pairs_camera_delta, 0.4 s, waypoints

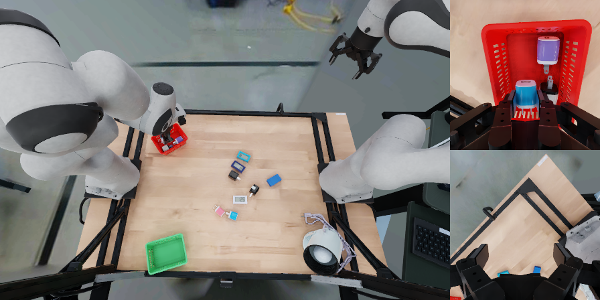R 405 -275 717, -2 41 91, 70 66 -28, 85. L -284 -54 978, -24 46 85, 56 78 -27, 27. Camera 930, 2 -41 -91

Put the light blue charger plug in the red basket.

R: position x=+0 y=+0 z=+0 rotation rx=+0.0 ry=-0.2 rz=-0.1 | L: position x=-2 y=-1 z=+2 rotation rx=-0.7 ry=-1.6 rz=-0.3 grip=+15
